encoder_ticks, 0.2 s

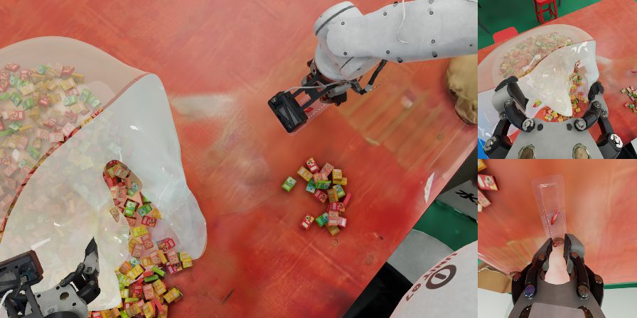R joints -18 -54 -9 -74 -38 -32 53, 425 -197 41, 2 7 -100, 99 -12 1, 22. L joints 87 -75 -111 -118 56 -26 -64, 460 331 291, 79 -25 -56, -31 -95 0, 120. Camera 253 157 1203, 15 -13 -98, -66 -75 0
1838,1432,1947,1207,1617,1688,2652,22,3041,1195,789,704,2691,1751,1322,120

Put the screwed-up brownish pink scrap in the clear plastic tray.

1829,1424,1943,1224,1607,1686,2638,0,3041,1195,789,704,2691,1751,1322,120
